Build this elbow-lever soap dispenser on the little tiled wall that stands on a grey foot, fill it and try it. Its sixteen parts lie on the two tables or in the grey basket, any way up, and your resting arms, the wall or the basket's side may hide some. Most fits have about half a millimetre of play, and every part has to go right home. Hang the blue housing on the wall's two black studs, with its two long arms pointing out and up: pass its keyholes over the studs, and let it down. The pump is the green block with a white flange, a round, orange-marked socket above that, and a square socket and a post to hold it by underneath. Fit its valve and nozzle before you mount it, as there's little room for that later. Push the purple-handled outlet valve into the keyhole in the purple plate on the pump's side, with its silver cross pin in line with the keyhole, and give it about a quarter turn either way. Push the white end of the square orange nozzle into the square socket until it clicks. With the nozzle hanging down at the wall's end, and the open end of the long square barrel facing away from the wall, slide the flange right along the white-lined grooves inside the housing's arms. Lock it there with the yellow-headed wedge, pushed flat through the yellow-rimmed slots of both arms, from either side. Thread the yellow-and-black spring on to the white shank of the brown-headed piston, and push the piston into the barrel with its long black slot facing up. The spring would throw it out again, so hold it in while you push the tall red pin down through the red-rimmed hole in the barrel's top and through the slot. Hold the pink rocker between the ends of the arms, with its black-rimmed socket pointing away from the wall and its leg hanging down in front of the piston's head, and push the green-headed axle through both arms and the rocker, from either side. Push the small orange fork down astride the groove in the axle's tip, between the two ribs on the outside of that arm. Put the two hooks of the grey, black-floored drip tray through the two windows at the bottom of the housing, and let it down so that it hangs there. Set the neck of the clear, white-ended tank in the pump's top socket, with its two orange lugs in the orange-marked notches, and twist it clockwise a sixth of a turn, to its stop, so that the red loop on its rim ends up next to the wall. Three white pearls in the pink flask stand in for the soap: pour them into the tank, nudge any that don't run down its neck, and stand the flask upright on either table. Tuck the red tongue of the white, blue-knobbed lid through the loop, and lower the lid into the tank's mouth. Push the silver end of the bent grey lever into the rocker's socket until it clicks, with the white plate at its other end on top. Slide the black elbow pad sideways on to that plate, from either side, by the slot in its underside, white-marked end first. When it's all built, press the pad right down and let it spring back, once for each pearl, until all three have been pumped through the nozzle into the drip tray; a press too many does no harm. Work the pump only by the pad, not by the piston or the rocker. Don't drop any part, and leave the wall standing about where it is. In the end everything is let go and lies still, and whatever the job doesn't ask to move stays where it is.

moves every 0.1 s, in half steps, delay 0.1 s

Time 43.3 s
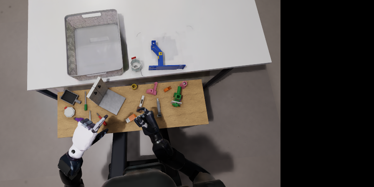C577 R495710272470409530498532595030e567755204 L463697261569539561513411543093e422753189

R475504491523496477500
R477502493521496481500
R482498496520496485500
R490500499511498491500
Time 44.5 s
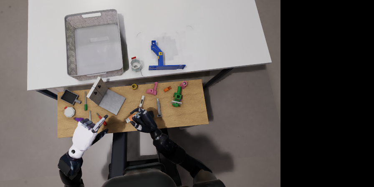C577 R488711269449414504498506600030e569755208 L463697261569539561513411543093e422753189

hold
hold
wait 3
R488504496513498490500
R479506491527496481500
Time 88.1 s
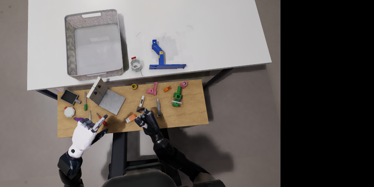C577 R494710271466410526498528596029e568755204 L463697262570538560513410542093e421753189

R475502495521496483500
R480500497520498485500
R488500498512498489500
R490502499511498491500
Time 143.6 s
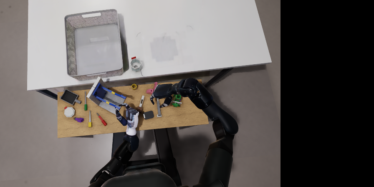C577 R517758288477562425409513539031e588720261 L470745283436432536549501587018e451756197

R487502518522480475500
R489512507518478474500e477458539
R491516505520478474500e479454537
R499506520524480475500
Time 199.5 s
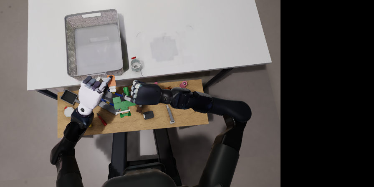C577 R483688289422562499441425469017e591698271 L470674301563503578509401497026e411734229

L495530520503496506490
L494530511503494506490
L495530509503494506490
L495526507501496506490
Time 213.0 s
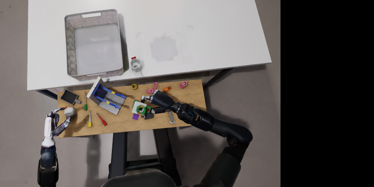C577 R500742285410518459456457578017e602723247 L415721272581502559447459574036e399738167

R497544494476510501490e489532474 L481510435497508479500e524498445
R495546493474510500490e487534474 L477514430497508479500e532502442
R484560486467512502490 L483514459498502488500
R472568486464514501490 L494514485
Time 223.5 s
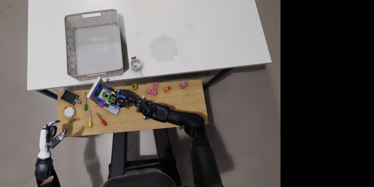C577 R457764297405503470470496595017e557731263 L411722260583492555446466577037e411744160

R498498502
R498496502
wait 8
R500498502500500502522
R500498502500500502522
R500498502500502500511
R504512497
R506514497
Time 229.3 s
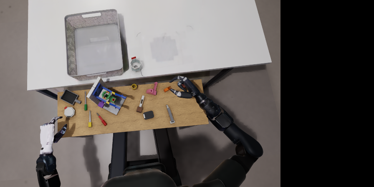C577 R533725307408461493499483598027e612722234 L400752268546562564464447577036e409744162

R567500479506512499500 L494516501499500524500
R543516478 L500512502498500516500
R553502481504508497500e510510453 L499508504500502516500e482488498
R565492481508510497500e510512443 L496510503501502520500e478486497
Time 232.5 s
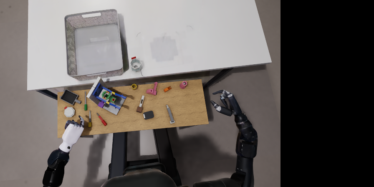C577 R577720292406469512524464590028e606737199 L415761271476549584583465544036e395735167

L532518488504524529500
L532520486504524529500
Re483514506 L532524484502526529500
Re479516507 L531524482502526529500
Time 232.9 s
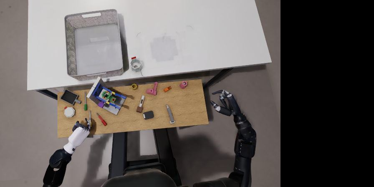C577 R577720292406469513524464590028e604739199 L422765269482540590595485526036e393734168

R496500501 L518514488502516516500
L513514490500514512500
L514518488502516514500
L516520488500514514500
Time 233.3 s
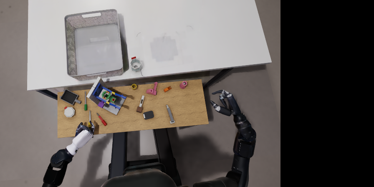C577 R576720292406468512524465590028e602741200 L426768267488537592599496515036e392733169

Re485512506 L511514491499508510500
Re483512506 L505512495499504504500
R496500501 L501516496
L500518498
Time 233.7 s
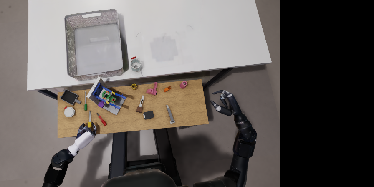C577 R577720292406469512524464590028e601741201 L427770266489536593599500512036e392733170

L504518497
L504518497e516514498
L504514497e514514498
Re487508504 L502508498
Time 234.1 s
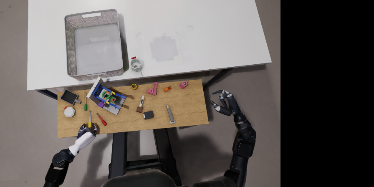C577 R576720292406469512524464590028e600742201 L427773266489535593599500511036e394734170

Re489508505 L501506496
L501506496
L501506496
L501504496
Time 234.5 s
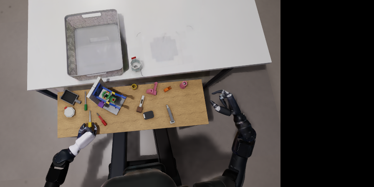C577 R576720292406469512524464590028e599743201 L427773266489536593599500511036e394735170

L500504498
L500502498
hold
hold
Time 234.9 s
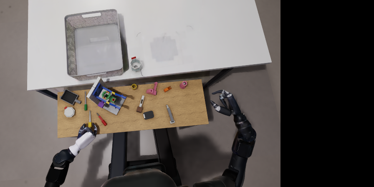C577 R576720292406468512524464590028e599743201 L427774265490536593599500511036e395735170

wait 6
L502512500
L502522500
L502522500
L502516502
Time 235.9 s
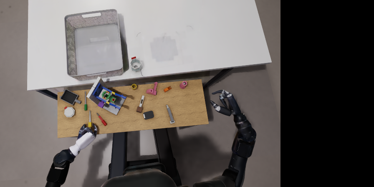C577 R576720292406469512524464590028e599743201 L427777265489537592599501512036e396736170

L504512503
L504510503
L504512503502502500500
L504512503
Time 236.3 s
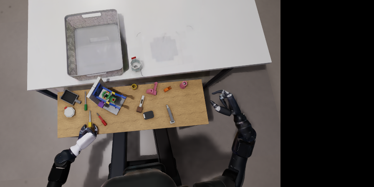C577 R576720292406469512524464590028e599743201 L427780265489537592599501511036e397737171

L504512503
L505504505e512510502
L503500504e510508499
L501498504
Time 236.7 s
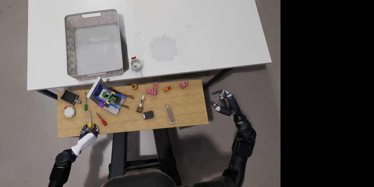C577 R576720292406469512524464590028e599743201 L428782265490536593599501510036e398739171

hold
hold
hold
L500500500500500500467
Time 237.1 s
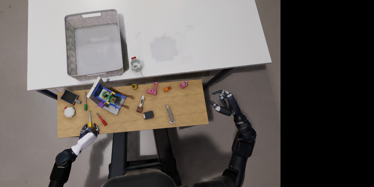C577 R576720292406469512524464590028e599743201 L427782265490536593599501510036e399739171

L500500500500500500467
L500500500500500500490
L500500500500500500490
L500500500500500500490
L500478500
L502458500
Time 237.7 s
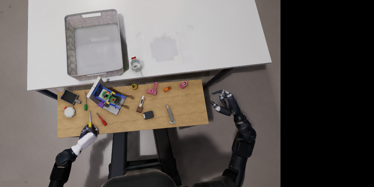C577 R576720292406469512524464590028e599743201 L428781265490536593599501510015e398739171

L512436502504512501490
L522426503506524499490
L528430500506532499490
L532436500506536499490
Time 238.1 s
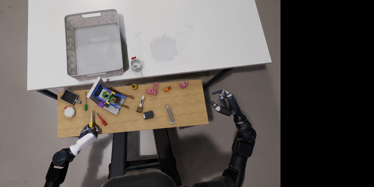C577 R576720292406469512524464590028e599743201 L433768265504534594600499496015e393734172

L531440496506538499490
L529440494506536499490
L523436491506536501490
L520434489506538501490e451444546
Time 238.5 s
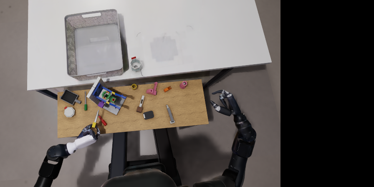C577 R576720292406469512524464590028e599743201 L439757262528531591596498471015e386728179

L516440500506532501490e452444554
L513448510505526505490
L512468516504514503490
L510484517
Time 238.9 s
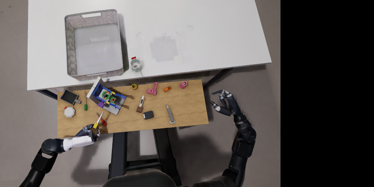C577 R576720292406469512524464590028e599743201 L442748263544529585589500454015e380721186

L508496515e490482527
L508498515e488480529
L504498517
L500496516
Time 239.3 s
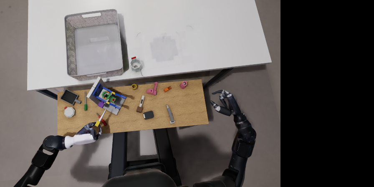C577 R576720292406469512524464590028e599743201 L444748265545529584588500453015e379719190

L499496510
L499498506
hold
hold
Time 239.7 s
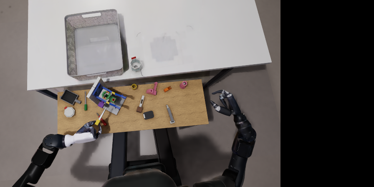C577 R576720292406469512524464590028e599743201 L444748266545529585588500453015e379719192

hold
hold
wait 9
L501498506501502504490
L505498511503502506490
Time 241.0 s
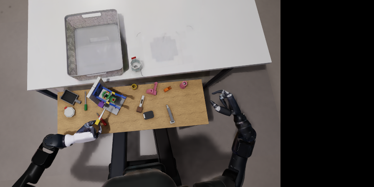C577 R576720292406469512524464590028e599743201 L444747266544529585589500454015e379719192

L506498515503502508490
L505500509501502506490e493484519
L509500509e493486519
L507500511
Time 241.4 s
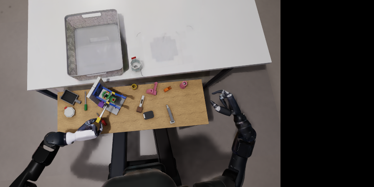C577 R576720292406469512524464590028e599743201 L446748269544530585588504453015e379718195

L505498511
L501498506
hold
hold
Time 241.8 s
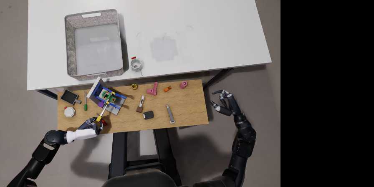C577 R576720292406469512524464590028e599743201 L446747270544529585588505453015e379717197

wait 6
L502500500
L506498501498502498490
L504496503
L501496504
L502500502
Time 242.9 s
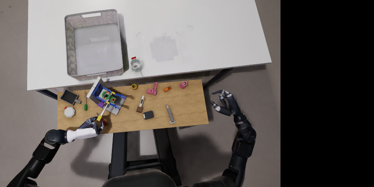C577 R576720292406469512524464590028e599743201 L446747271544529585588504453015e379717198

L502502502e495488509
L500504500e495488509
L498504502
L496500501
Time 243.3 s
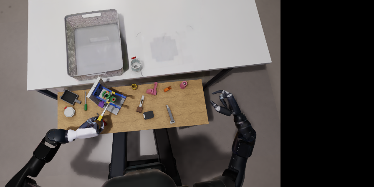C577 R576720292406469512524464590028e599743201 L447747271545529584588503452015e379716199

L494496503
L496498503
L499500504
L502502502
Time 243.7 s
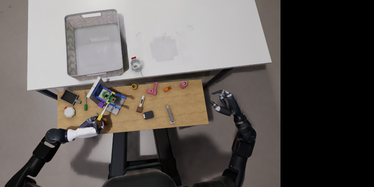C577 R576720292406469512524464590028e599743201 L447747271545529584588503452014e379716200

L502504502
hold
Le497492506
Le496492503
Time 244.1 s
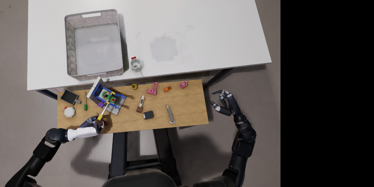C577 R576720292406469512524464590028e599743201 L448747272545529584588503452014e379716200

hold
hold
hold
hold
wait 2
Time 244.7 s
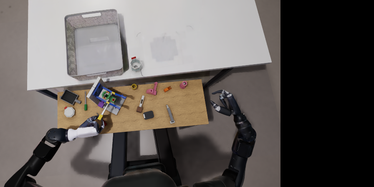C577 R576720292406469512524464590028e599743201 L447747272545529584588503452014e379715201

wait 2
L502500502
L501500504
L505500507
L506500513
L505500511
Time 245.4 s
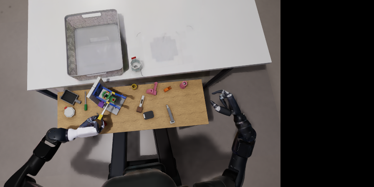C577 R576720292406469512524464590028e599743201 L447747272545529584588503452014e378715201

L503500506
hold
hold
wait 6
L503500504
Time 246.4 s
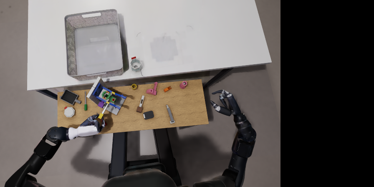C577 R576720292406469512524464590028e599743201 L448747273545529584588503452014e379716202

L505500509
L507500511
L506500513
L508500513
L508500513500500502490
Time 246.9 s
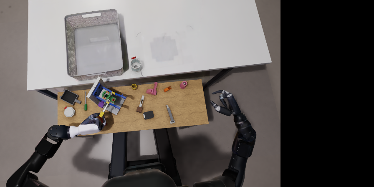C577 R576720292406469512524464590028e599743201 L449747276545529584588503452014e380716204

L505500507
hold
hold
hold
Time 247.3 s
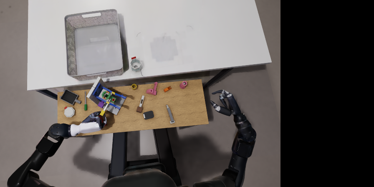C577 R576720292406469512524464590029e599743201 L450747277545530584588504452015e381717206

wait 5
L503500504
L505500509
L509500511
L510500513
L509500511
L508500513
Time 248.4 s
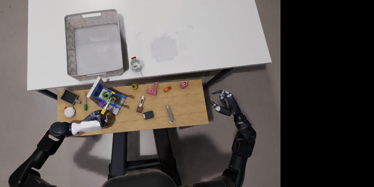C577 R576720292406469512524464590029e599743201 L451747279544530584588504453014e381717207

L508500513e504494519
L509500511e502492518
L505500507
hold
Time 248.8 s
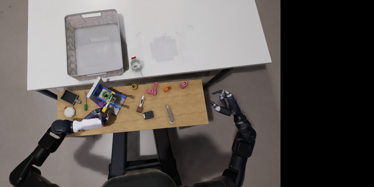C577 R576720292406469512524464590029e599743201 L452747281544530585588505452015e382716210

hold
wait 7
L502502500504502499490
L504504501508502497490
L504506501511504495490
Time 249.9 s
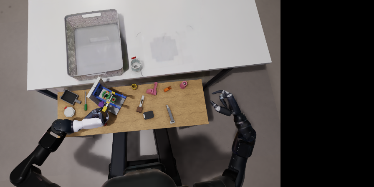C577 R576720292406469512524464590029e599743201 L452747282545528585588504452015e382717211

L502508498511504495490
L504506503506502499490
L503502504
L503500504
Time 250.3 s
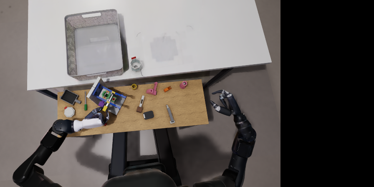C577 R576720292406469512524464590029e599743201 L453748283546523586588505452015e384719211

L505502505
L503502504498502502490
L502500502496500503490
L502500502494500503490
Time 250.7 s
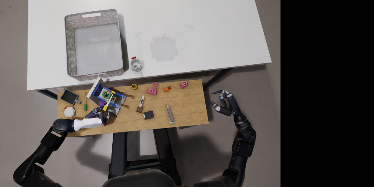C577 R576720292406469512524464590029e599743201 L453748283546523585587505451015e384719211

L502500502493500505490
L500500502493504505490
L498500502491508507490
L502502500493504505490
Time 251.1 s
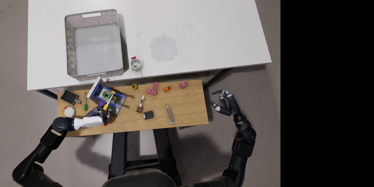C577 R576720292406469512524464590029e599743201 L453748284547529583586504450015e384717213

L508502503498496502490
L506502503
hold
hold
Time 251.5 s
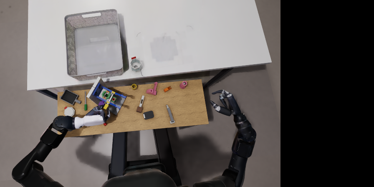C577 R576720292406469512524464590029e599743201 L454747285545530584587505451015e384717214

L501502496
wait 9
L502498500
L504496503
L505496507
